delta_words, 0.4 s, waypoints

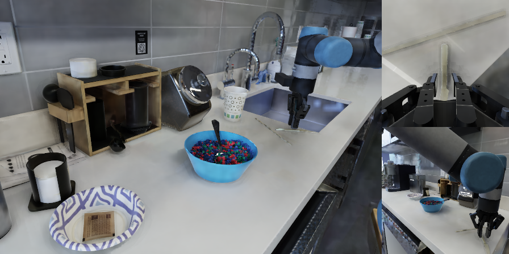R 370 322 819, 0 100 -1, 0 1 100, 23. Camera 356, 2 40 91, 100 -6 0

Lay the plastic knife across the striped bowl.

R right 4 down 12 near 1 tipaway 0
